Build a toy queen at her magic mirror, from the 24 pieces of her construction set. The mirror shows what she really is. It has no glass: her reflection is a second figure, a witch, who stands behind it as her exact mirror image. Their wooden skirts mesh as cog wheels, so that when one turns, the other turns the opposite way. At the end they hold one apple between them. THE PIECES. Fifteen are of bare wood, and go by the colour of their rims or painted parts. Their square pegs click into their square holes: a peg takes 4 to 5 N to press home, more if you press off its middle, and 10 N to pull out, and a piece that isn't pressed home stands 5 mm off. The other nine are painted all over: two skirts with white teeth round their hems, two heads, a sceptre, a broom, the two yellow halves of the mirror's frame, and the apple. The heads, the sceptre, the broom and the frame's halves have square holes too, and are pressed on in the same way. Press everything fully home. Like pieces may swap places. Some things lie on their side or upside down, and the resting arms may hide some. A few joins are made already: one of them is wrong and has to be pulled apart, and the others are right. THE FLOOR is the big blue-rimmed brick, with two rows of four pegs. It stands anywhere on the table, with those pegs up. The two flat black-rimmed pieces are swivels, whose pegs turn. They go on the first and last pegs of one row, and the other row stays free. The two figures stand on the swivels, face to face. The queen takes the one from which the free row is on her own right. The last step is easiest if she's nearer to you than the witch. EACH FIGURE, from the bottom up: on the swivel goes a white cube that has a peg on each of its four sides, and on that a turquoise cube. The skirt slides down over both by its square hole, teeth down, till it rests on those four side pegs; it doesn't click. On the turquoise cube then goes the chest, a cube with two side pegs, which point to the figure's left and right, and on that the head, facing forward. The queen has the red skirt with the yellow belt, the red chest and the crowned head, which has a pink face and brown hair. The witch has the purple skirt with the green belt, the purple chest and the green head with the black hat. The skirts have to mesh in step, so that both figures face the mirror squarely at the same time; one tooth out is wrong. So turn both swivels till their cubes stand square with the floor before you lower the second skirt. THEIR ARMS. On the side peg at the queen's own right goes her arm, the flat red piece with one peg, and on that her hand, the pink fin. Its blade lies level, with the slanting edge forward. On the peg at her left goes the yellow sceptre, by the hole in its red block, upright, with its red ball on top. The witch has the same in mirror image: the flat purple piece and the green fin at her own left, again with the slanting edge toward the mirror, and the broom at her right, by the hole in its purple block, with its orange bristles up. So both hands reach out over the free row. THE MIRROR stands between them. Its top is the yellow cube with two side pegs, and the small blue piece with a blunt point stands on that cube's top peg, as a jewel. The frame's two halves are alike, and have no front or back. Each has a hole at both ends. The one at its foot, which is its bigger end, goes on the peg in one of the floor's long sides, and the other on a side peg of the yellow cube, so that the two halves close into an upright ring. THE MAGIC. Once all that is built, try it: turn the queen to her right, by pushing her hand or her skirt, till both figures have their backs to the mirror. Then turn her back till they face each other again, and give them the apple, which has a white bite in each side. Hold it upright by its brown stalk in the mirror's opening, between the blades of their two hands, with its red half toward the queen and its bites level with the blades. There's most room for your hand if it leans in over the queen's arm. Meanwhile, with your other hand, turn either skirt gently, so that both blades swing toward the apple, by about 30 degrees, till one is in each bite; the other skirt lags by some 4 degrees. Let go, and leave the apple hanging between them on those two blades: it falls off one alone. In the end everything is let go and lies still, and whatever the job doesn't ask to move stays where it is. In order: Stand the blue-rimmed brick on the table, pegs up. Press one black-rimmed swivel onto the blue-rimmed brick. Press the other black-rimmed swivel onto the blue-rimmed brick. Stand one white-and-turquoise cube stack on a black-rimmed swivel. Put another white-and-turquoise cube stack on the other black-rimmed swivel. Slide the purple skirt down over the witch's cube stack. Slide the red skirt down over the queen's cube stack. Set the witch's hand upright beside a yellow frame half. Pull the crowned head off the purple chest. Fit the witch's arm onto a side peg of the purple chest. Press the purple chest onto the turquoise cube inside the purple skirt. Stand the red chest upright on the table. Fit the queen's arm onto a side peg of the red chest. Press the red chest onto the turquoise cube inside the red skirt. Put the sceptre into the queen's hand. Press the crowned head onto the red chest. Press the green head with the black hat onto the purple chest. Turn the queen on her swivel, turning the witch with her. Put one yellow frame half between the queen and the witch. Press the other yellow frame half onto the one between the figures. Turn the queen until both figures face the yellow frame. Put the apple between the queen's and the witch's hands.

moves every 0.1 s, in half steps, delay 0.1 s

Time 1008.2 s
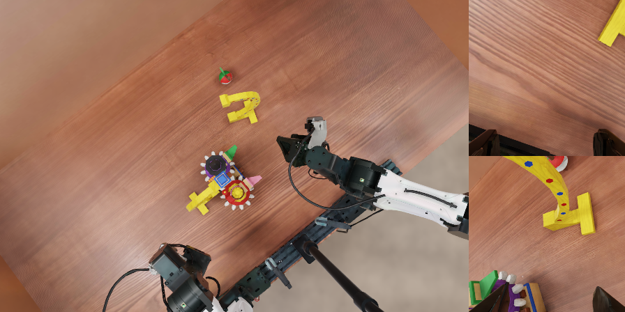C584 R535772287441565547577564508049 L472772206505599513532486594049

R502432433406512533500 L500482533534460430500
R498440438404518526500 L486490560531456431500
R496448446404520522500 L478496577528452431500
R483458476408522517500 L472502592524448430500
R474470505411522514500 L469504595518442428500
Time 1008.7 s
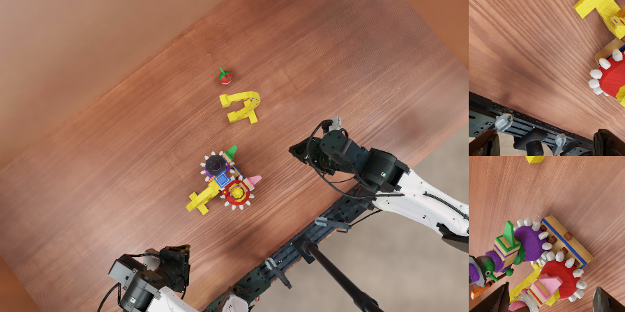C584 R541766278441579515568559457049 L469774213543586527493473596049

R458482551417520516500 L467502598512440426500
R448490586421520520500 L465500597506438424500
R442500617426520526500 L466498593502440428500
R441502631429522533500 L467498585502444433500
R440504636432524538500 L472492572502452446500
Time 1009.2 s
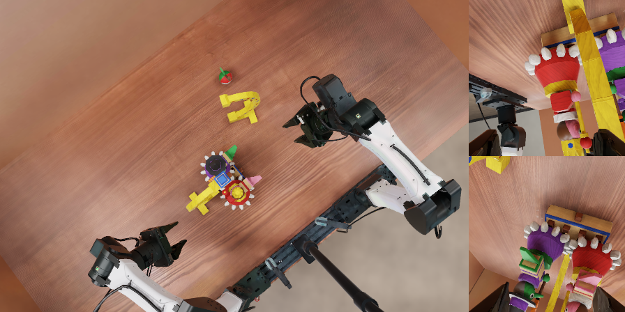C584 R534772298439577484553526419049 L463779228566562543453489588049

R442504637435526541500 L476490560503460454500
R444502614447526539500 L481484544505470471500
R448500596453524537500 L485482532506480482500
R454496556465516529500 L495484519507486488500
R459496529473512522500 L500492513504488488500
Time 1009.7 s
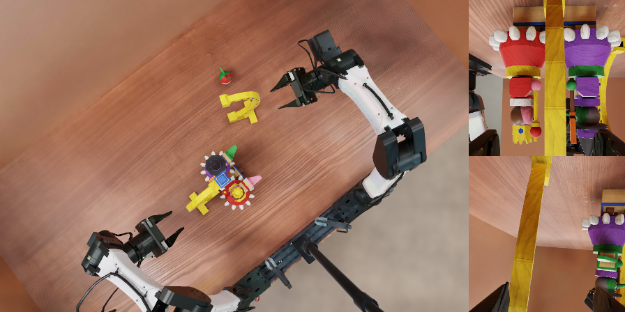C584 R526779320424559473536504407049 L461780234569551551440501580049

R473490515481506515500 L501494511506490489500
R483488509486504512500 L501494508506490489500
R491494505488502509500 L501494508506492489500
R492496504489502507500 L501494508505492491500
R492498504492502507500 L501496511505492491500
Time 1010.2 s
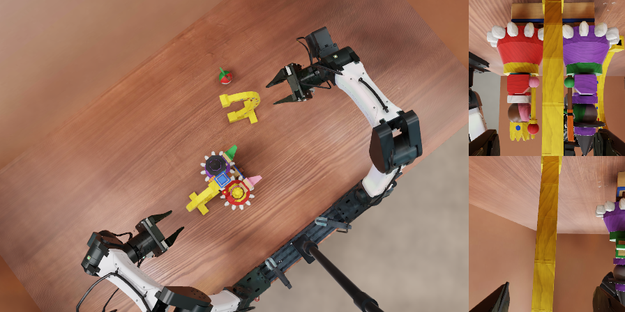C584 R524779321421555473533500406049 L461779234569551551440502580049

R494498505492502507500 L500496510506492492500
R494498505492500507500 L500496510506492492500
R493498502492500507500 L500496510506492492500
R495498504492500507500 L500496510506492492500
R495498504492500507500 L500496510506492492500
R494498505492500507500 L500496510506492492500
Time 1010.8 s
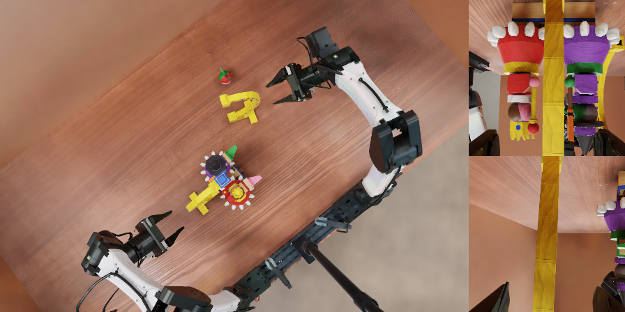C584 R524779321421555473532500405049 L461779234569550552439502580049

R494498505494500508500 L499498507503492492500
R494498505494500508500 L501500506502494494500
R495498504492500507500
R495498504492500507500
R495498504492500507500
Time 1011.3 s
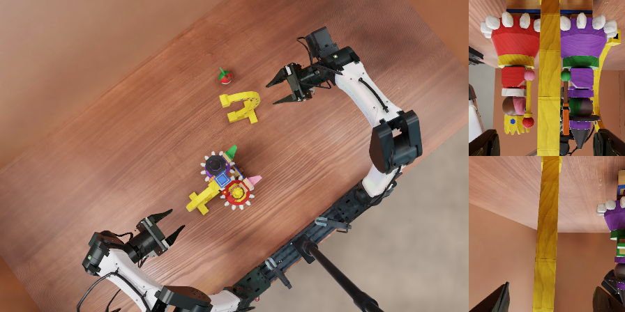C584 R524778321421555473532500405049 L462779235570547554437503578049

R494498505492500507500
R494498505494500505500
R494498505495500506500
R495496506496500505500
R495498506496500505500
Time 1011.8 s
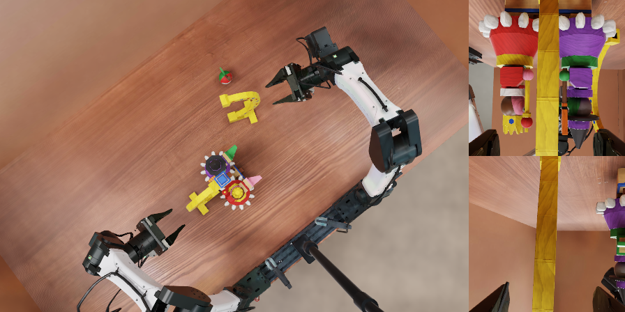C584 R524779321420553472533499405049 L462779235569547555437503578049

R495498506
R495498506
R495498506
R496498505
R495498506
R495498506
R495498506
R495498506
R484514498495500504500 L512500507503500502500
R473528492494500501500 L523502516504500505500
R458536482493500499500 L536508525
R448542472488500499500 L547506534503500502500
R452540473487502497500 L545500533
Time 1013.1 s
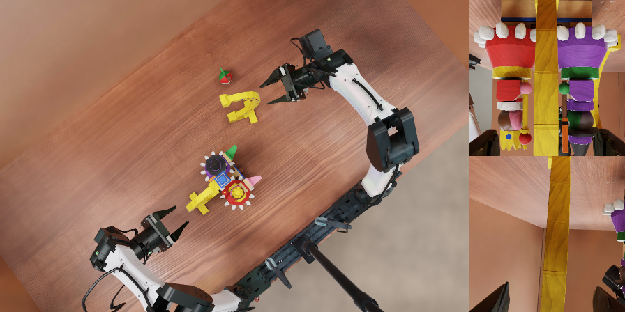C584 R517782321419551472534502406049 L466784239569548555438501578049

R462536473485504496500 L538496527
R481526482486504495500 L523488516
R493520487489504494500 L512482507
R498510496495504496500 L504486505503496500500
R498502499 L501492506503498500500
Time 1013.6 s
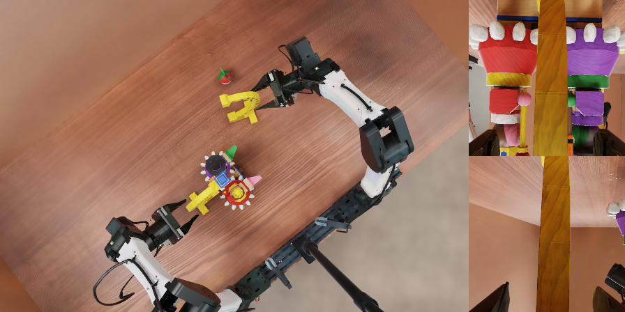C584 R512785318418550471533498405049 L470787242570546555437503577049

L500492503
L500492503
L500492503
L500492503
L500492503
L500492503
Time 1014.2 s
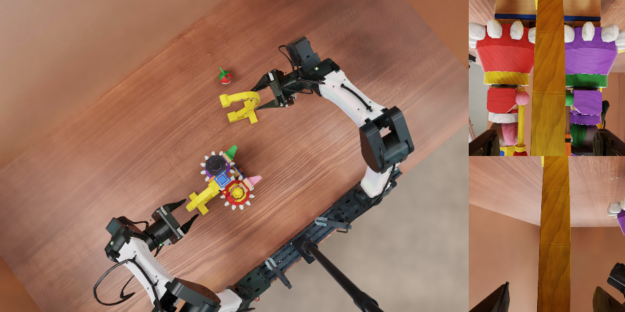C584 R512785318419550471532497405049 L470786242569546556436503577049

L500492503
L502494501
L500494500
L500494500
L500494500
L500494500
L500494500
L500494500
L500494500
L500494500
L500496500
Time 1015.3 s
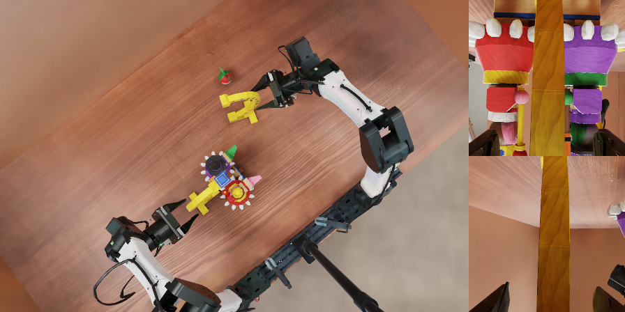C584 R512785318419551471532497405049 L470786242569546556436503577049

hold
hold
hold
R500498500502500501460 L500498500500500500460
R498498499502500501460 L500498500500500500460
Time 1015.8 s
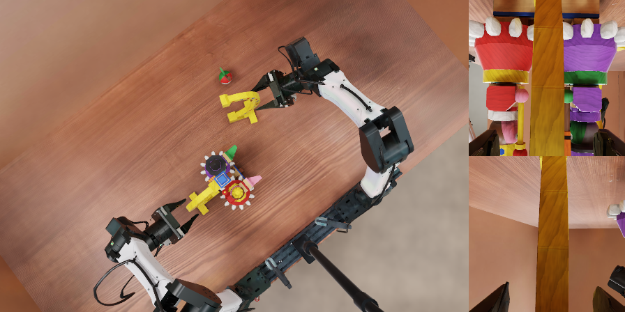C584 R512785318419551471532497405028 L470786242569546556436502577028

R497496500502500501473 L500500500500500500472
R498496499502500501485 L499500502500500500485
R500496500502498501485 L499500502500500500485
R500496500502498501485 L499500502500500500485
R497496500
R499496502
R499496502
R499496502
R499496502
R499496502
R499494502
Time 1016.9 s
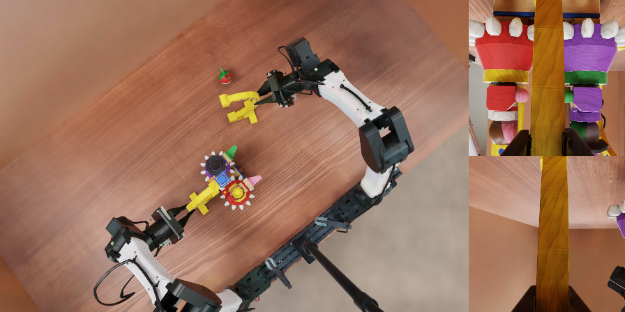C584 R512785318419551471532497405016 L470786242569546556436502577016

R498494503
R498494503
R498494503
R498494503
R498494503
R498494503
R498494503
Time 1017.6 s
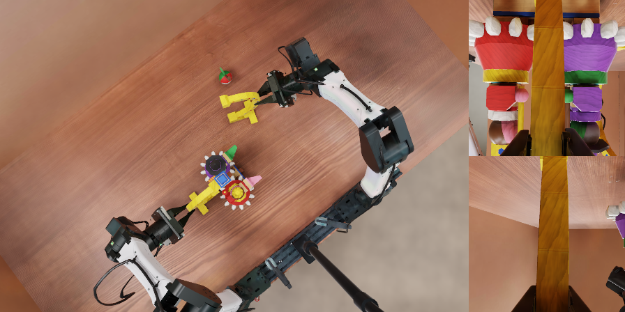C584 R512785318419551471532498405016 L470786242569546556436502577016

R498494503
R498494503
R498494503
R498494503
R498496503
R498496503
R498496503
R498496503
R498496503
R498496503
R498496503
hold
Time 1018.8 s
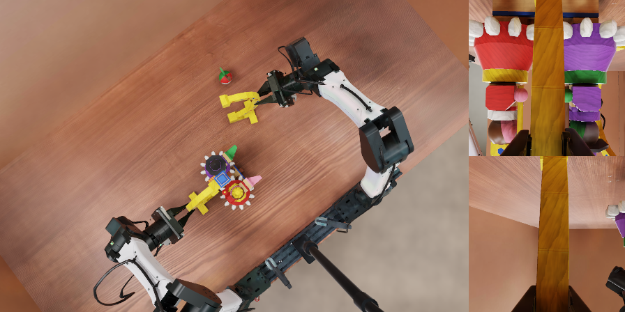C584 R512785318419551471532498405016 L470786242569546556436502577016

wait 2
R496462505506500505490
R494428508514498508490
R498420486514494508490
R505424464515488507490
R523458414509478502490
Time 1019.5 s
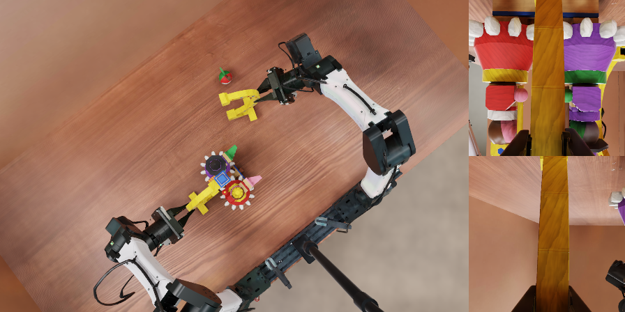C584 R512777316419551470534500406016 L470786242569546556436502577016

R536490381502470497490
R546510363503464500490
R548520360502460501490
R538526385504464505490
R531528408505470509490
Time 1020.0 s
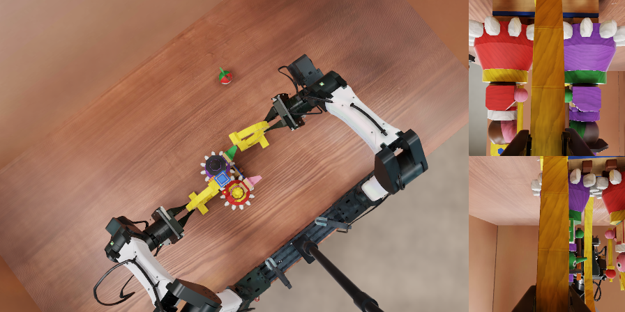C584 R519776292430554453554498416016 L470786242569546556436502577016

R521542440501480506490
R515552461496488502490
R510544477494494501490
R507538485493498499490
R507530485491498498490
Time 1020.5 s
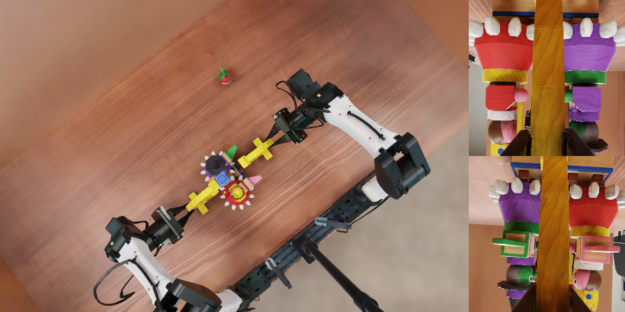C584 R521782286432554449561502421016 L470786242569546556436502577016

R507524485490500497490
R507520485491500498490
R508518486491500498490
R508518486491500498490
R507518485491500498490
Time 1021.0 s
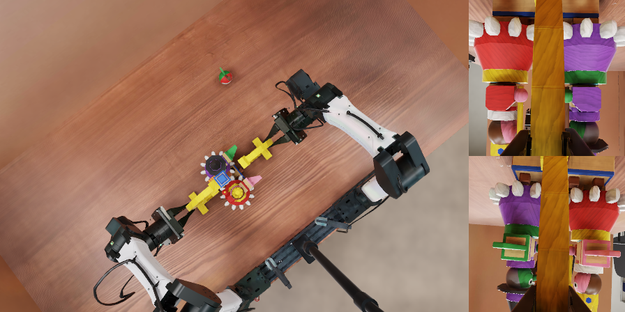C584 R521782286432554449561502421016 L470786243569546556436502577016

R508518486491500498490
R508518486491500498490
R507518485491500498490
R507516485491500498490
R508518486491500498490
R508518486491500498490
R508518486491500498490
R508518486491500498490
R508518486491500498490
R506512489493500499490
R502508494
R500504497
R500504497
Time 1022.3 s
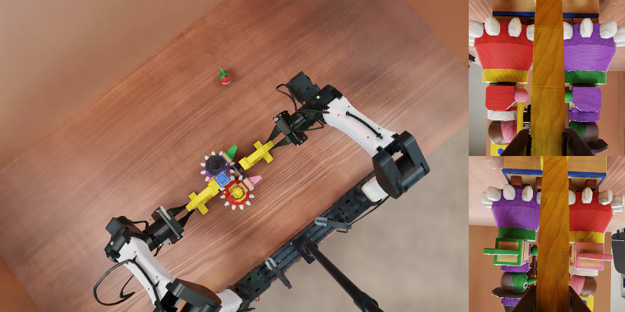C584 R522784284433552448561500421016 L470786242569546556436502577016

R501504498
R501506498
R501506498
R501504498
R501506498
R501506498
R501504498
R501504498
R501504498
R501504498
R496506495500498497490 L506500502500502500490
R492506491 L511498506500504500490
R492504491501498496490 L511498506
R492504491502500494490 L509498505500504500490
R493506492501500493490 L509498505
R492506494501500493490 L507498508
